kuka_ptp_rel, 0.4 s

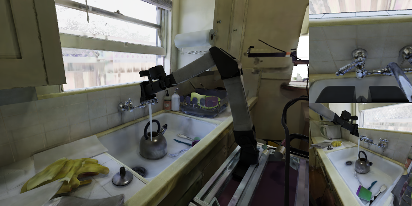R joints 6 108 80 6 8 4, 551 38 196, 93 -4 -37, -5 -100 -2, 0. Camera -77 617 408, 65 -72 -25, -74 -67 0

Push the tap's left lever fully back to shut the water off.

PTP_REL {A1 0.76, A2 2.49, A3 2.75, A4 -0.13, A5 -2.35, A6 -0.98}
